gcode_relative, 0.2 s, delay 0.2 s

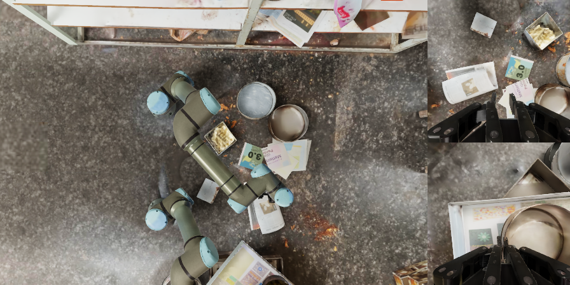R 536 -775 260, 0 -1 -100, -70 71 0, 5. L 564 -101 325, 0 0 -100, 2 100 0, 28. Camera 243 150 1995, 3 -3 -100, 100 2 3

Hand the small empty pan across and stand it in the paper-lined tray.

T1 G91 G1 X0.6 Y-6.6 Z-8.8 A0.0 B0.0 C0.0 S0.0
T2 G91 G1 X0.0 Y0.0 Z0.0 A0.0 B0.0 C0.0 S28.0
